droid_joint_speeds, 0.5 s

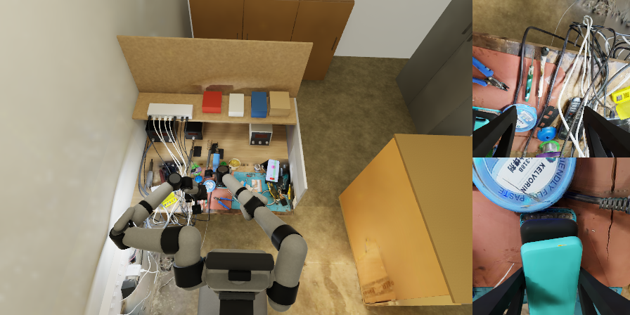R joints -39 -25 -36 -29 -56 37 -67, 521 82 33, 0 -1 -100, 100 -1 0, 46. L joints -32 65 -41 -116 -40 -45 -73, 368 210 135, -1 -1 -100, -20 98 -1, 60. Camera -110 21 1369, 51 0 -86, 5 -100 3

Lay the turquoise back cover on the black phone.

[0.00, 0.00, 0.01, -0.01, -0.02, 0.00, -0.01, 0.62, 0.00, 0.00, 0.00, 0.00, 0.00, 0.00, 0.00, 0.33]
